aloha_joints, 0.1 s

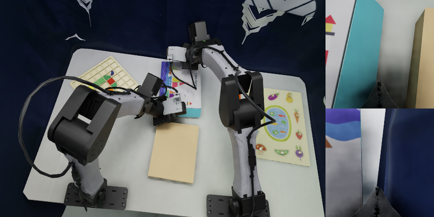R joints 17 143 117 -34 -9 -77, 564 -29 30, 43 30 -85, 89 3 46, 0. L joints -24 109 52 -8 34 50, 304 -8 14, 8 -66 -75, -99 -13 1, 0. Camera -13 22 793, 41 2 -91, 8 -100 1
[-0.411, 1.895, 0.899, -0.146, 0.598, 0.881, 0.00, 0.297, 2.492, 2.034, -0.586, -0.162, -1.345, 0.00]

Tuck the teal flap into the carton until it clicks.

[-0.448, 1.834, 0.800, 0.131, 0.445, 0.607, 0.00, 0.302, 2.501, 2.008, -0.648, -0.170, -1.336, 0.00]
